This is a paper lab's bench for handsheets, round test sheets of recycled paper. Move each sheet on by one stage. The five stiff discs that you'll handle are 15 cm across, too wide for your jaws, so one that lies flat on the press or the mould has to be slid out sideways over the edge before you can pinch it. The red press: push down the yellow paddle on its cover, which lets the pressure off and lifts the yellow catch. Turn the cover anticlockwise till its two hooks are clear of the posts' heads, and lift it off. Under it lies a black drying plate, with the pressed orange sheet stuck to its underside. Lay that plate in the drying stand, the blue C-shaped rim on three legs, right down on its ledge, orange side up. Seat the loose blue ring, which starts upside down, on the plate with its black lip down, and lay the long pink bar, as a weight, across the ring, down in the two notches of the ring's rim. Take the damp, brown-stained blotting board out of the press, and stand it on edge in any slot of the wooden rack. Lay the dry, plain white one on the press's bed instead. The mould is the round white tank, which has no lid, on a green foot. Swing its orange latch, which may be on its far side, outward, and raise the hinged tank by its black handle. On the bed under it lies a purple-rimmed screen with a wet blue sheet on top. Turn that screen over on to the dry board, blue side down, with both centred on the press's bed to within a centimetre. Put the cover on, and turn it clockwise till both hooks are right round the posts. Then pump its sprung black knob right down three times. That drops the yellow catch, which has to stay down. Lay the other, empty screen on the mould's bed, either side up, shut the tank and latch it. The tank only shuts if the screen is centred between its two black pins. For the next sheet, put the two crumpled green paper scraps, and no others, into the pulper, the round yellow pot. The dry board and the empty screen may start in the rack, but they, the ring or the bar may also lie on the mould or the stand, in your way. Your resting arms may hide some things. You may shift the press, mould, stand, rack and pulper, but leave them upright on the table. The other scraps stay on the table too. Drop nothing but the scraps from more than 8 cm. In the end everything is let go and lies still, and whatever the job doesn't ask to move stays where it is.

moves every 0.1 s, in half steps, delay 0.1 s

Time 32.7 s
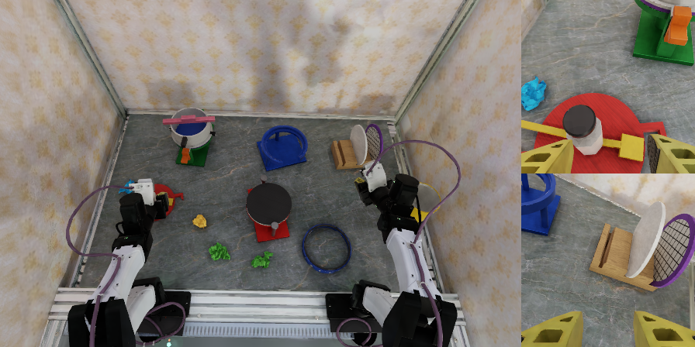C560 R585707365486549586588466534028 L421726357495558582600499507044

R392526463543410451500 L656514456478576504479
R393524461547412453500 L655496462484578504485
R393524461552412454500 L654480470490580501480
R395526461556414456500 L654478472492580501488
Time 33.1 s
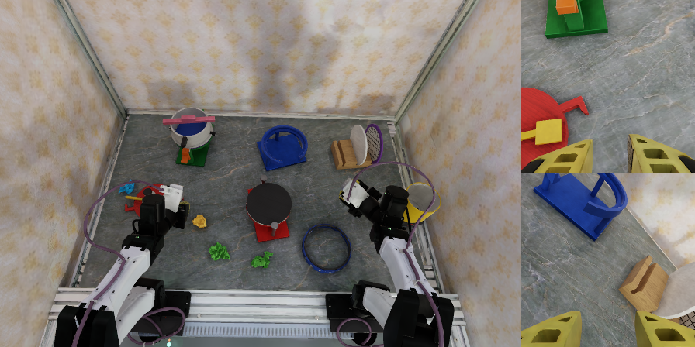C560 R571714359461542582558442557030 L444728353522564573596499472016

R395532459558416458500 L656484468492580503488
R397538454560418462500 L657486464492582503494
R399534452565420465500 L655482464496582500500
R403530452569422467500 L651480464496580500500
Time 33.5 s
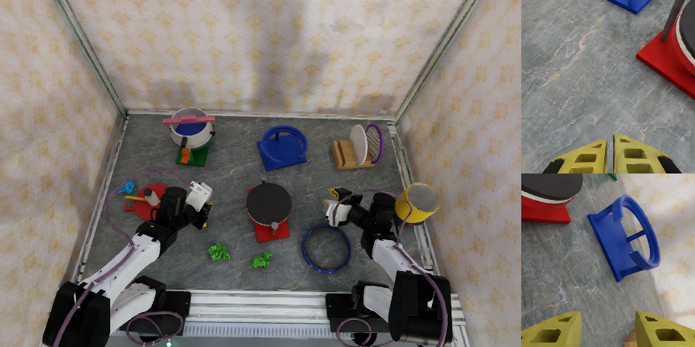C560 R557722355438534571521420557030 L468725351547565560579499439000

R402526450573424470500 L626500471498564498500
R404524450578426474500 L602516479498550498500
R419520452572436480500 L565526487500532498500
R431512455565444485500 L548520495502522498500
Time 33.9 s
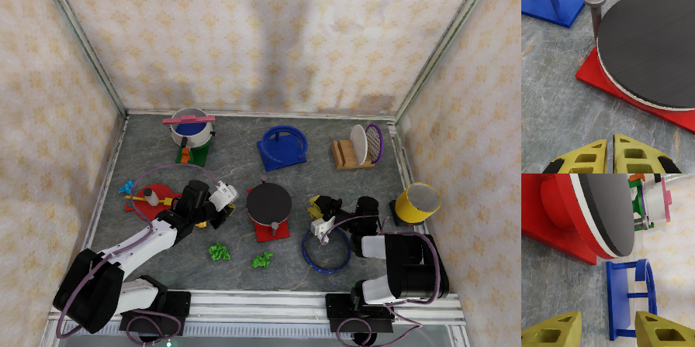C560 R543730350420527554491406533030 L485728349560568543560498420000

R458496464548462493500 L536498498506516495500
R475490472532476497500 L527490493504514496500
R490492477516486500500 L521490490502512496500
R492500477504490500500 L517494486500512498500
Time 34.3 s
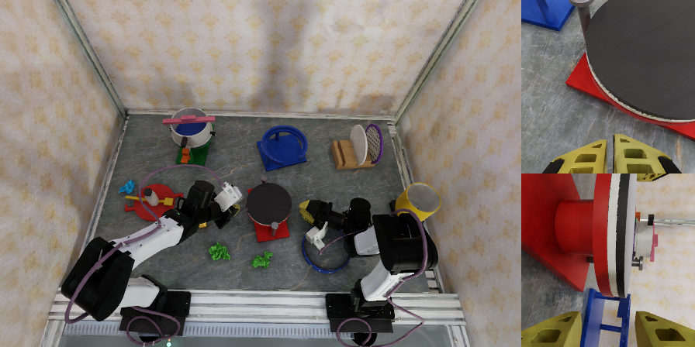C560 R538730348413519546482402508030 L488730350561566543558499419000

R493508475498490500500 L516496484498512498500
R493510475494492501500 L516498482496512500500
R496512476492494501500 L514498484496512500500
R496510482492496501500 L509500489496508500500
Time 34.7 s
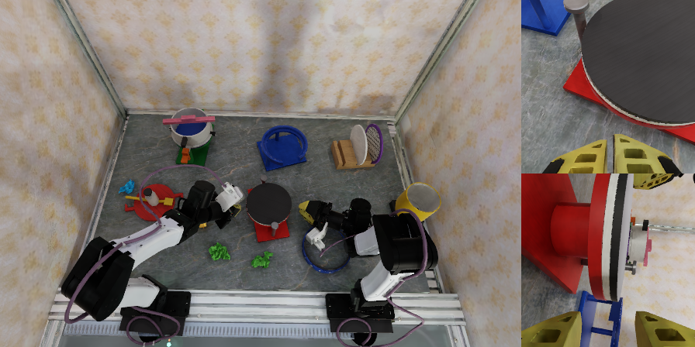C560 R537729347412518544482402504030 L489729350563565542556499417000

R499508490494498501500 L503502492496506500500
R500506496 L499506492
R500504498 L497506494
R500504498 L498504498
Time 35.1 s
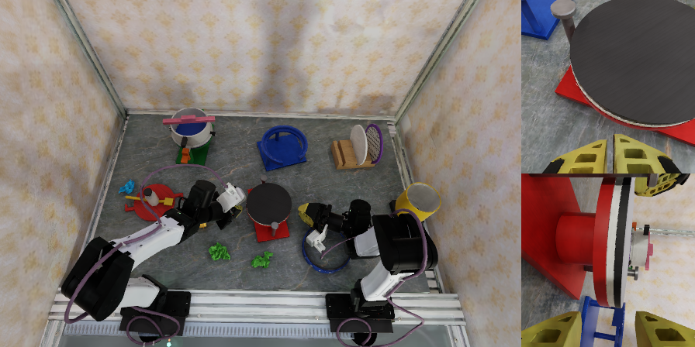C560 R537730345411518542482402506030 L490729348565565539553498415000

hold
hold
hold
hold
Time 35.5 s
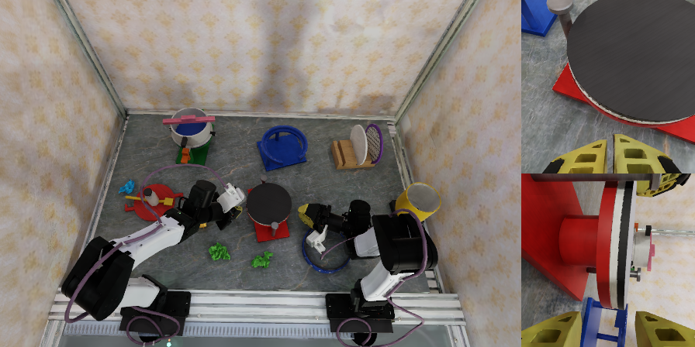C560 R536730345411519542482402507030 L490729348565566538553498415000

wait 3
R497498508 L504498504
R491496513 L510498503
R486494518 L517498504500502500500
R485492526 L523498504500504500500
R491492529502506500500 L525498505500504500500
R499494528502508500500 L526500503500504500500
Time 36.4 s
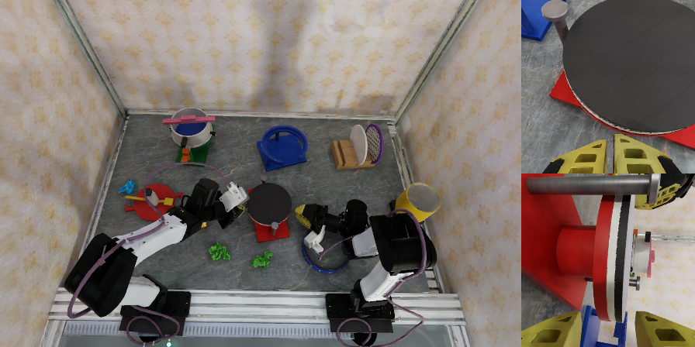C560 R534730344410519539482402507030 L493729349565566537551498414000

R505498526500508500500 L528500503500506500500
R504498524502506500500 L530502503
R504496522502506500500 L532504503500506502500
R504496522502506500500 L532506503500506502500
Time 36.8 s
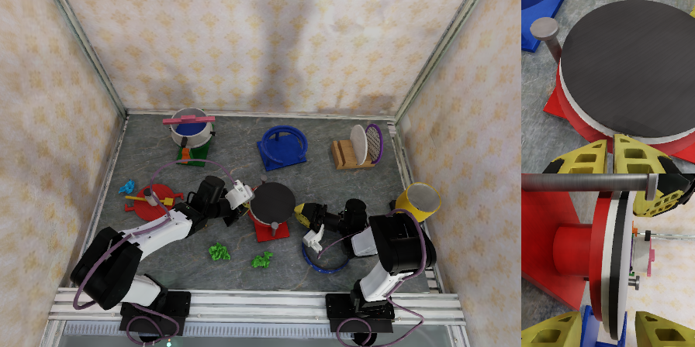C560 R533730345410519540482402507030 L497728350567566535548498413000

R504496520 L528506501
R503498514 L522510500498504502500
R503500508 L512512499
R502498504 L506512497
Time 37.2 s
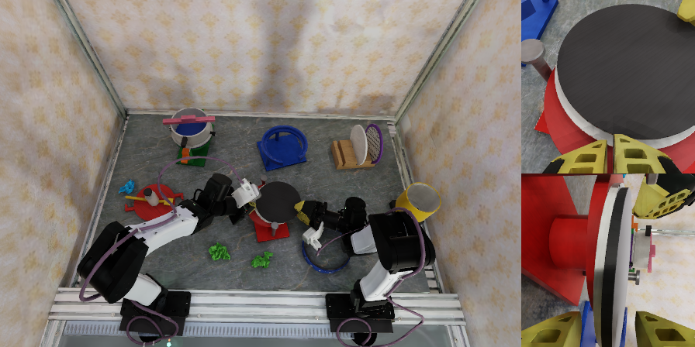C560 R534730347411519542482402508030 L502727351568565533546498411000

R500496502 L496512496
R500496502 L487510495498496502500
L483510496
L481508494
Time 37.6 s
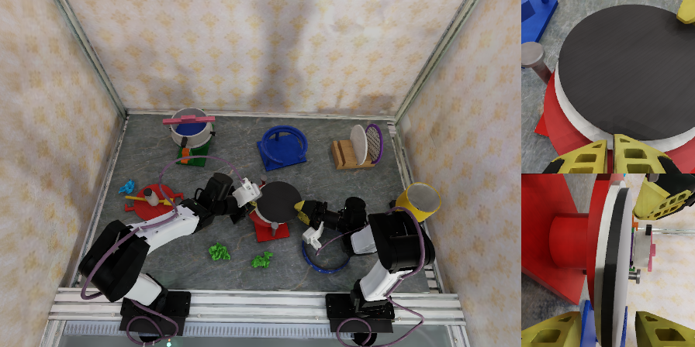C560 R534730347411519542482402507030 L502727351568565533545498411000

L483508492
L485510490
L485510490
L485508490
L485510490
L485508490
L485510491
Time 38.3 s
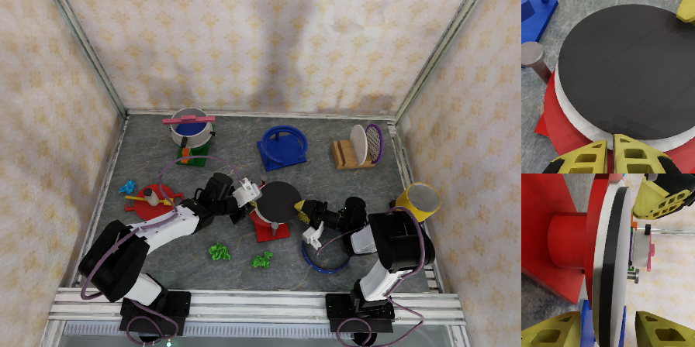C560 R534729348411519542482402507030 L502727351568565533545498411000

L487508493
L492508497
L496508496
L498504498
